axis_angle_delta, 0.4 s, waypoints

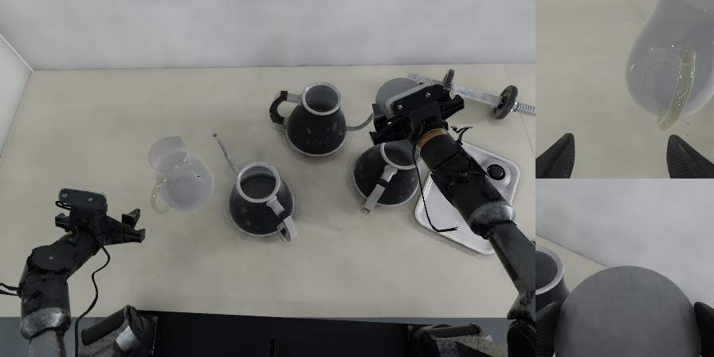R 433 -225 269, 90 18 -40, 31 -91 29, 88. L 227 333 165, 68 -7 -73, -15 -99 -5, 63. Camera 4 -2 869, 40 4 -92, 3 -100 -3

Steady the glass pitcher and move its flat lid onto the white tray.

right position: -0.2 -5.9 -0.6; rotation: 0.27 -0.31 -0.91 3.2; gripper: 7.4
left position: 0.2 1.7 0.3; rotation: 0.12 -0.24 0.96 7.5; gripper: 7.6
